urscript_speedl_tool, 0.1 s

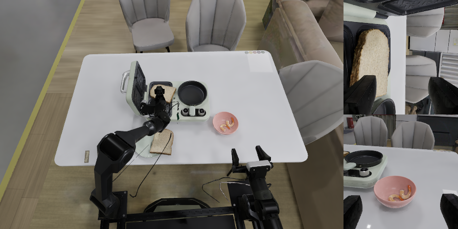R 290 776 270, -9 14 99, 99 -4 10, 83. L -77 802 575, -9 37 92, 3 -93 38, 55. Camera 957, -2 87 50, 100 2 0

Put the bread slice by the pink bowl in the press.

speedl(in_tool([0.032, -0.131, 0.088, 0.58, 0.07, -0.83]), a=5) # right
rq_move(22) # right
speedl(in_tool([0.106, -0.067, -0.246, 0.12, -0.08, 0.83]), a=5) # left
rq_move(84) # left
